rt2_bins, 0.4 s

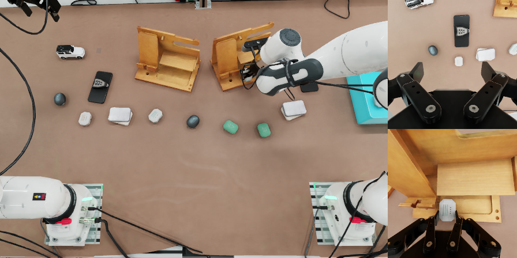R 538 -193 35, 18 20 -96, 30 -94 -15, 46. L 541 508 419, -4 6 -100, -23 -97 -5, 88. Camera -48 26 1045, 32 2 -95, -1 -100 -3

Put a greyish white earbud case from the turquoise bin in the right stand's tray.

0 128 128 128 129 128 129 83 128 128 128 128 128 128 1
